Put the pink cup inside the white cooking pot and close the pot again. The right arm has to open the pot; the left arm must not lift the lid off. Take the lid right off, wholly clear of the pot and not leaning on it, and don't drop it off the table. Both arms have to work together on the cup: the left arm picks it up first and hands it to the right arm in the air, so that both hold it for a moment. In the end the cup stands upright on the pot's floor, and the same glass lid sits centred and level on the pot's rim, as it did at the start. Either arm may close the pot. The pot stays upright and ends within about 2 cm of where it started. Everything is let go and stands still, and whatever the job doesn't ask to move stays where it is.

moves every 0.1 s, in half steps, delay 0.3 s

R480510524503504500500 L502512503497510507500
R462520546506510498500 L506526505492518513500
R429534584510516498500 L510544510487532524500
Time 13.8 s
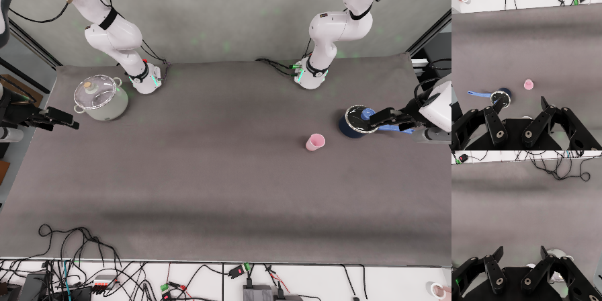C570 R366617317507599511400507500089e357562428 L613622316500599511400500505089e620562427

R406540617513522498500 L517556520483542531500
R394542642515526497500 L522562531479548536500
R392544656515528497500 L522564538477552538500
R395546661514526495500 L519564541475552537500
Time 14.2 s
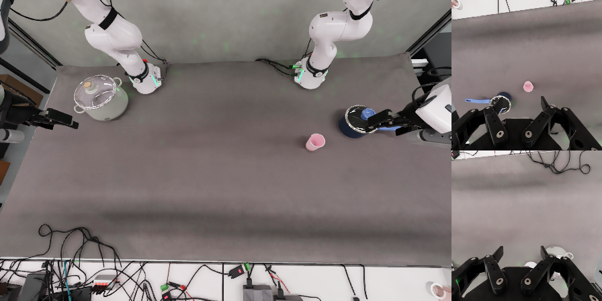C570 R360621322507599515400507505089e357561431 L613627314495600508401494516089e620561429

R398548661515526497500 L516562540475552537500
R397550660515524497500 L514562537473552538500
R396552658515524497500 L513562532473554538500
R396552655516524499500 L513562530475552537500
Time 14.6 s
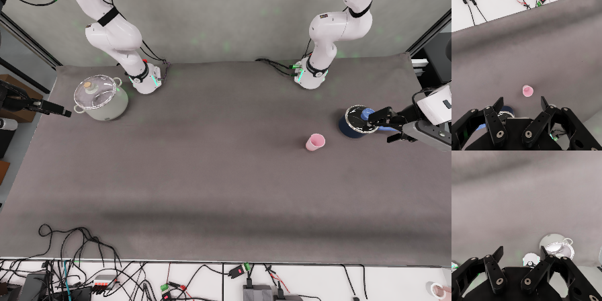C570 R340630343512597523403507523089e354559443 L617639318476597502414477545089e623560435

R397552652516524499500 L514562527475552537500
R398550651516522499500 L515562521475552537500
R399548649513522498500 L514564517475552537500
R402552649513522498500 L515566514477554538500
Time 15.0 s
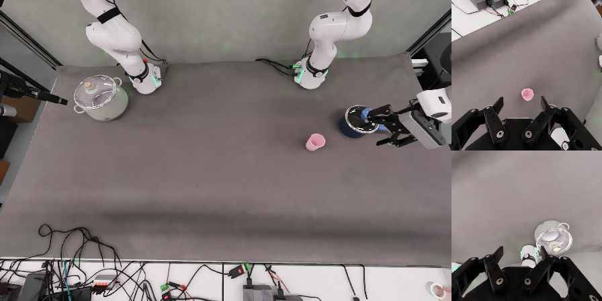C570 R323638364517594530407505537089e354558453 L620650323457590501436469570089e625559436

R405554647513522498500 L513566515479554539500
R426576642512520499500 L515566514479554539500
R443594635510516500500 L517562510479554539500
R476606612506510501500 L519560506479554539500
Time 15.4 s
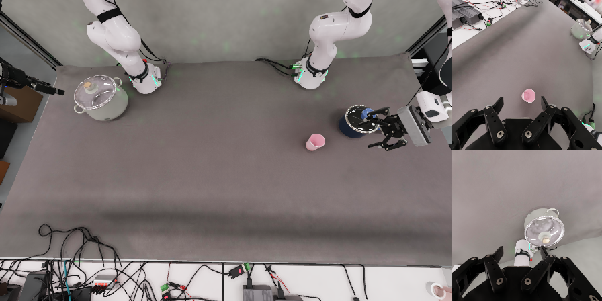C570 R306647385523590536414502550089e353558458 L622660326442581504463469588089e628561430

R502608594 L518560502477554540500
R517588566 L517564503477554540500
R522568548 L516568501478554542500
R518540533495496503500 L509580506478554542500
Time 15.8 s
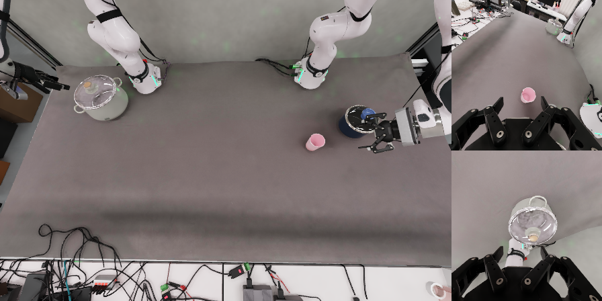C570 R298663403528587539419500558089e352558459 L625671331431571514495475597089e632567418

R513524525495498503500 L501590509478554542500
R507508517495498503500 L489604512482548537500
R502500513495498503500 L478612518484542533500
R500496510495498503500 L477594516489530522500
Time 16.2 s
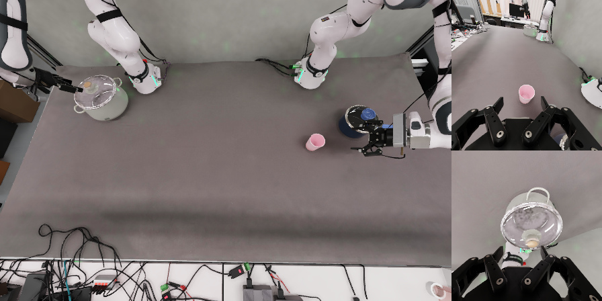C570 R301673408528587540418500558089e352558460 L627684334424559528525488596089e636576404

R499494508495498503500 L477572516493522515500
R499494508495498503500 L487542509496512508500
R500494510495498503500 L493524505497508502500e524510500
R500494510495498503500 L500508500494504499500e525500507
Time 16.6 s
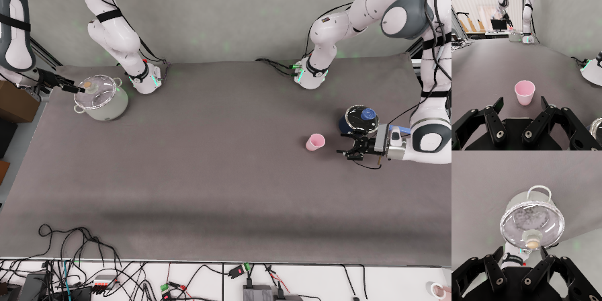C570 R302674408529587540418500558089e353559461 L622701337422550537542498591089e640587394

R502496506 L506500498
R502498503 L508498501
L508496504
L505496504
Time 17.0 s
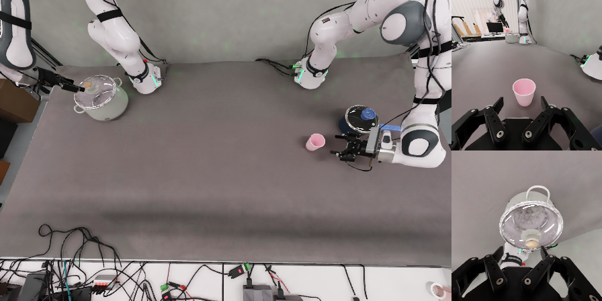C570 R302673410527588539418500557089e353559463 L620704337422549538544500590089e642590392

L503496505
L505496504
L504494502
L502494503
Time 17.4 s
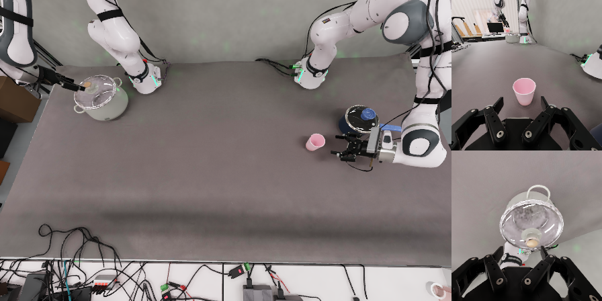C570 R302673410526589538418500557089e354559465 L620705337422550538544500590089e643589393

L501496502
L500498503
L498500504
L498502504
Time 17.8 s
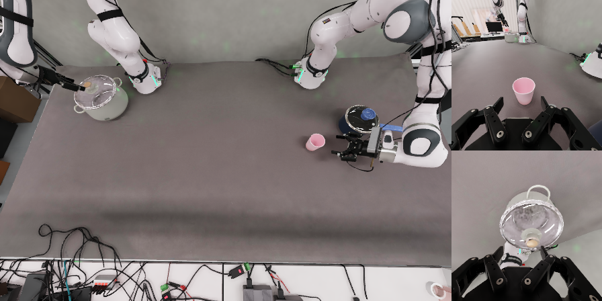C570 R302673410526589538418500557089e354559465 L621704337422550538545501590089e643589393

L497502502
hold
hold
R496500498
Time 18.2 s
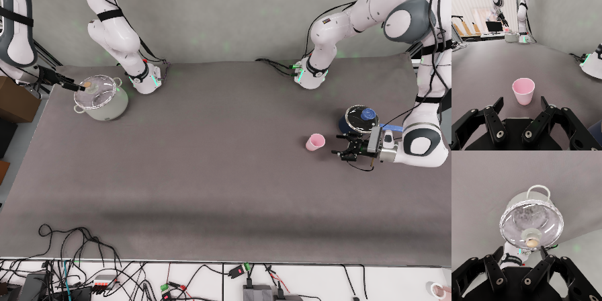C570 R302673410526589538418500557089e354559465 L621704338422550538544500590089e643589393

R496498498
R496496498
R499496498
hold
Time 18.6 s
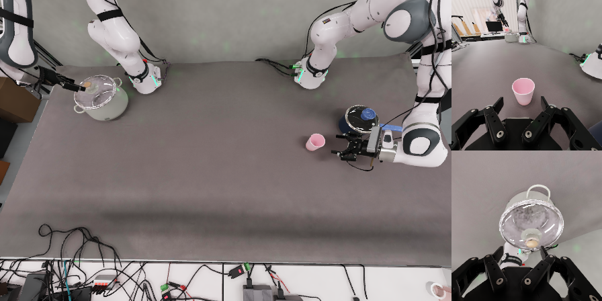C570 R302673410527588539418500557089e354559465 L621704338423550538544500590089e643589394

hold
hold
hold
R494506512 L480524509
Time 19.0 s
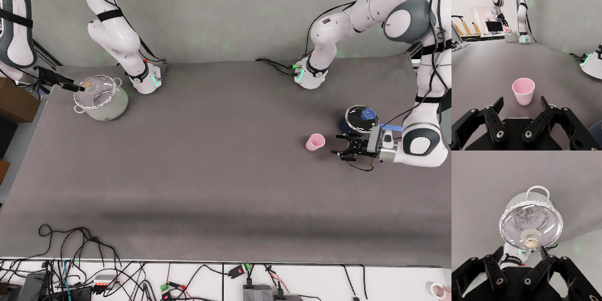C570 R301673409526588539418500557089e354559464 L621704338423550538544500590089e643589393

R484512523 L458546520
R479528536 L436568530
R478542545 L422580535
R492562545 L421576530e502518486
R509574540 L428570526e510522486
R520570532 L448550517497498507500
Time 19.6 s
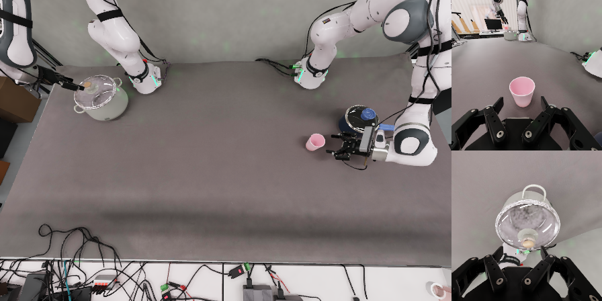C570 R299674412526588539418499557089e353559464 L616710341424551539545498589089e642589393

R523562526 L468534510499498508500
R517542517 L487520502499498508500
R510526510 L495512493497498507500e530516498
R505514507496500501488 L499508491497498507500e534514500
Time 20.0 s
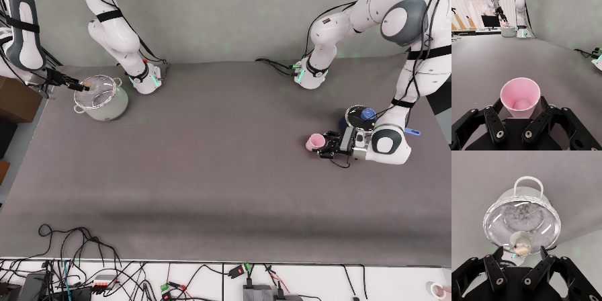C570 R299684418527588540418499557089e352559463 L605720347425552540546498589089e641590392

R502510503496500501488 L500508493497498507500
R502510503496500501479 L503508498
R505510504497500500490 L502512499
R505508504497500500460 L500512500501500502460e529514499
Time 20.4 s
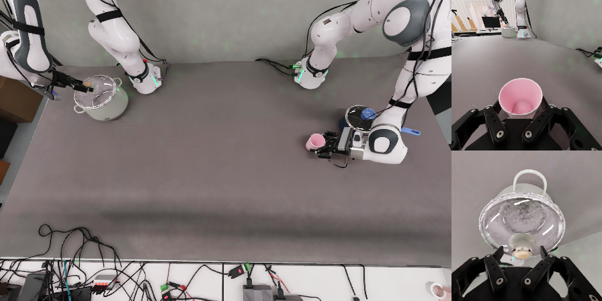C570 R300686419527588540418499557077e352559463 L604720346423551539545500589089e643590392

R505506504497500500460 L499510498501500502460e530514501
R504502502497500500460 L499504496501500502460
R503500500498500501460 L502502496501500502460
R503484500498500501460 L502488496500500500460
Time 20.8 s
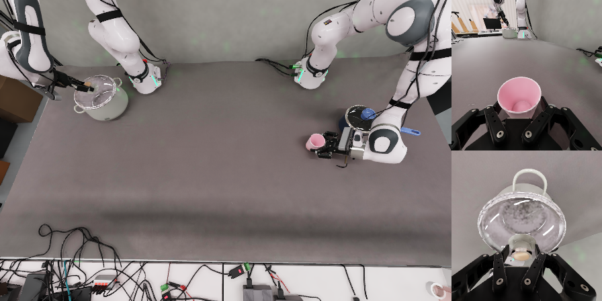C570 R300687420527588539418500558049e352559463 L604721346423551539545500589070e646591393

R503468500498500501460 L499472496500500500460e517488517
R507428495 L488432496e508462536
R510388490 L481396497500498500490
R543386450 L440378505499492498490
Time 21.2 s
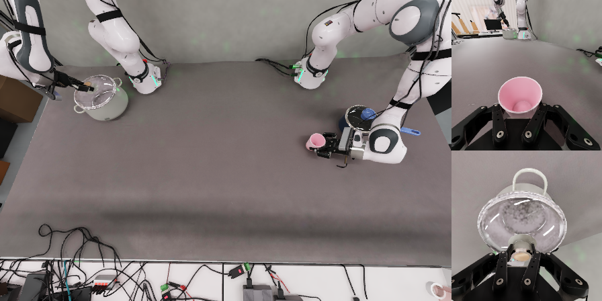C570 R300687420527588539418500557048e353559464 L604721347422550539545500589070e648591394

R574398407 L402374520500486497490
R608432371 L357392529500480497490
R628456355 L334418535500476497490
R633472351 L325442536499474496490
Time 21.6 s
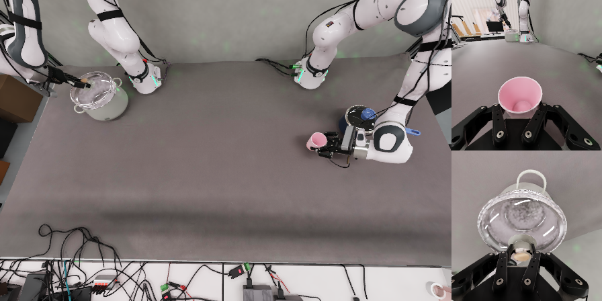C570 R302679418527588539417500556048e355559467 L599710344421549537543500590070e648587398

R628478352505506497490 L326452534501472494490
R621484348505506497490 L329456531501472494490
R617488343505506497490 L333454526498472494490
R619492339508506497490 L336452524498472494490
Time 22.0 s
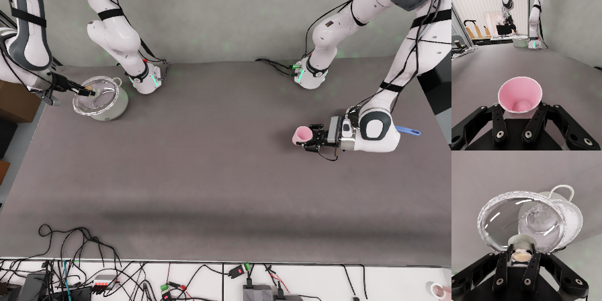C570 R319674399525590537417500555048e356559466 L574698346417548529533500594070e639576406

R623494337508506497490 L338450523498472494490
R618524344508506497490 L340450522498472494490
R612552353507506495490 L340450519499472496490
R587598391507508495490 L339452517499472496490
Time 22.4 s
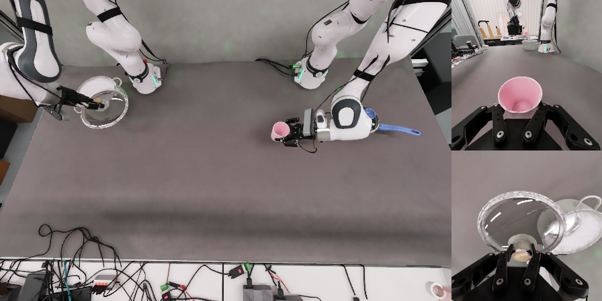C570 R338674377524590537416500555048e354558453 L544692349414548516518500598070e626569412

R563634422508508494490 L339452514499472496490
R541640454508508494490 L352454511500474497490
R531632471508508494490 L361452504499474498490
R528598478505506494490 L391458498498478501490
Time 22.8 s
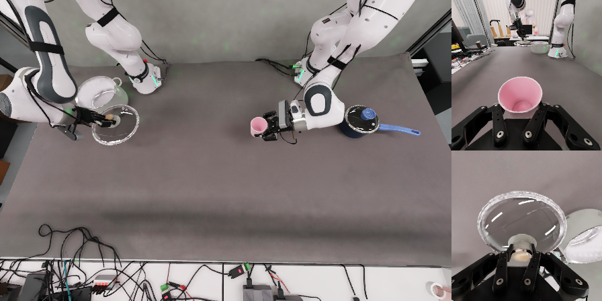C570 R349684362524590536416500555048e353560438 L521687352413549506507500600070e618567416

R530568479503504493490 L414466492500482503490
R531536481500504493490 L439476489500488503490
R532518480500504493490 L455484485501490504490
R531502481500504493490 L468490486501492504490
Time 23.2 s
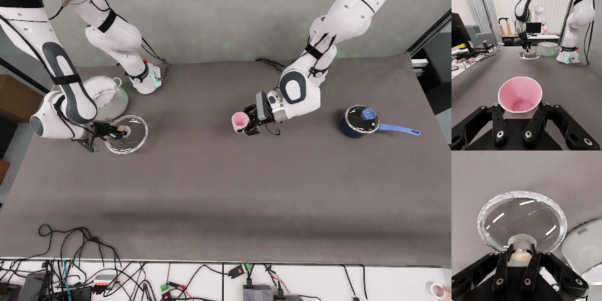C570 R349708359523589539417497556048e352565421 L500681355414551496496500600070e611566418

R532494483500504493490 L478494489502494503490
R532490483500504493490 L483496490500494503490
R532490483500504493490 L484494491
R533490484500504493490 L484494491
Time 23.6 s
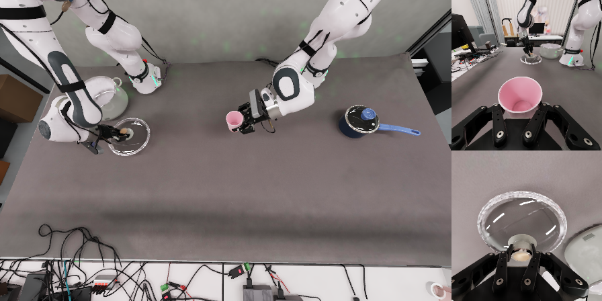C570 R349711359523589539417497556048e351567417 L496680354414551494493500600070e609566418

R533490484501502492490 L484492494
R527490486501502494490 L487494495
R518492490 L492498496
R507494495 L497500495
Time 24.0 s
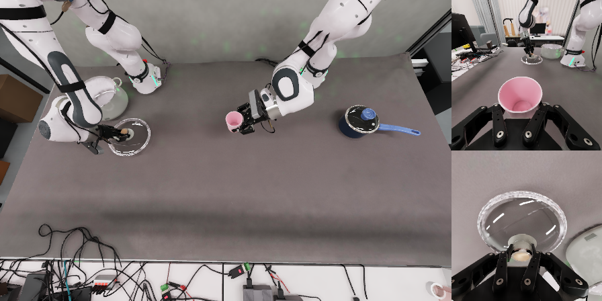C570 R350711358525589538418499557048e351567417 L496679354414551493492499600070e609567418

L501502494
L502502496
R497502502
R497502502
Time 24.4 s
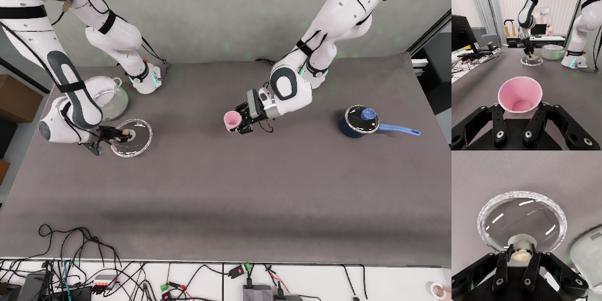C570 R354709357527589538418500557048e352567417 L494679353414550492491500600070e609567417

hold
hold
hold
hold
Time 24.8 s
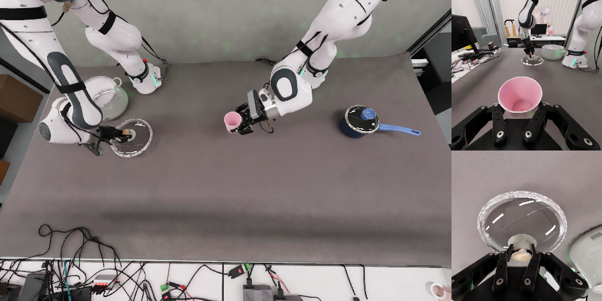C570 R354710357527588539418500557048e352567416 L494679353414550492491500600070e609567417

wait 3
R500516500
R500534500
R500550500
R499560498
R500556497
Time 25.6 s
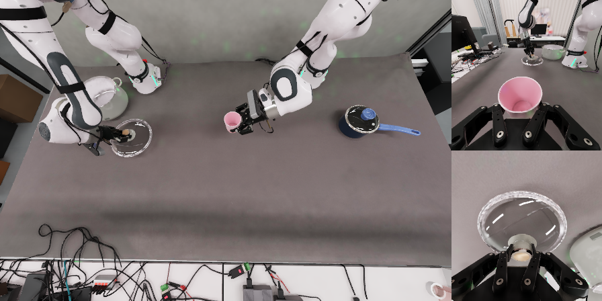C570 R353710357527588539418500558048e351567415 L494679353414550492491500600070e608567417

R500548497
R501530494
R503518493
R503508491496496498490
